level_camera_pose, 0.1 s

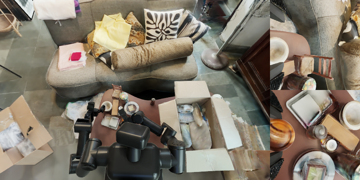R -98 1371 362, -20 93 31, 84 0 55, 68. L -343 1276 504, 13 59 79, 98 3 -19, 82. Camera 1491, 0 89 45, 100 0 0
R475843341480593531584500555068 L414819376513559579598503481082

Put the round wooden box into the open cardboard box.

R478841340480593531584500554050
